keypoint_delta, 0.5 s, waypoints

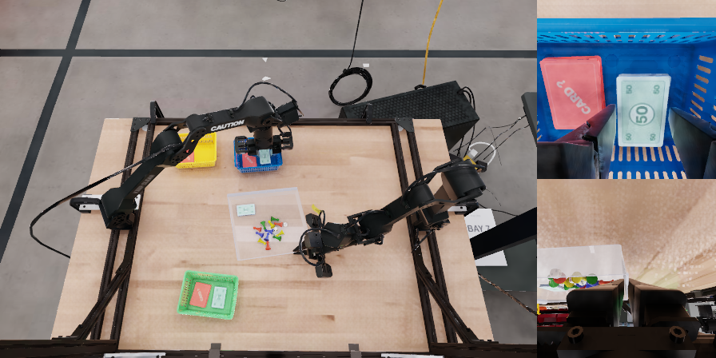R 79 1003 218, -77 63 -12, 13 -2 -99, 2. L -18 999 540, 2 100 0, 100 -2 9, 33. Camera 1036, -1 91 41, 100 1 0

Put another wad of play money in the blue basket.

R501500500499498496497499505 L503517502509501499484499496
